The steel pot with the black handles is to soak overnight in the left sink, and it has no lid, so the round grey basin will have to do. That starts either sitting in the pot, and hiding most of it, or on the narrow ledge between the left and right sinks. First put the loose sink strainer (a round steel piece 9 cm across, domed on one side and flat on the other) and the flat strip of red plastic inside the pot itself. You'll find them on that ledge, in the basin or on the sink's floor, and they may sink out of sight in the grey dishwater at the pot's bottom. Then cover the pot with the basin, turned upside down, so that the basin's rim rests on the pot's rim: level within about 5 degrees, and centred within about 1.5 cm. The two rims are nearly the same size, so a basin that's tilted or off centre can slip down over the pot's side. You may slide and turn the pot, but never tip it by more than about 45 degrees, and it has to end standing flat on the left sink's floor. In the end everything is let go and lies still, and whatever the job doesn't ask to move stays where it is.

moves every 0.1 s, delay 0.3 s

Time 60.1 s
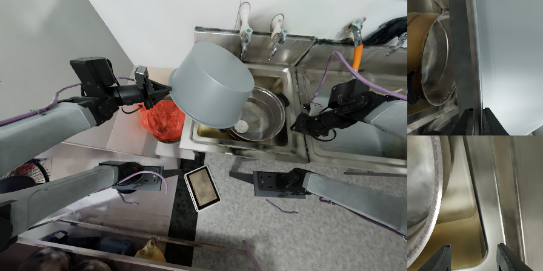C574 R602620292505599513595499468031 L470585319590526536521404516004

R530465516511498497500 L530505506507506494497
R538462515512500496500 L536508509507507493497
R531469517511498496500 L528504507506505494497
R530472515510498496500 L529498510508505493497
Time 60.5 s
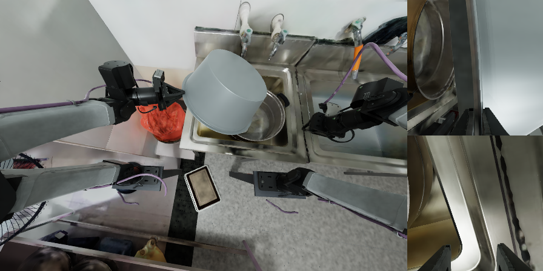C574 R611615290505599513593501463031 L481591319594522526519403515004

R532471514509498496500 L532492516510505492497
R540466513510500496500 L539494519511507491497
R534469516510499495500 L531493513509505492497
R521476518509496495500 L530494511508505492497
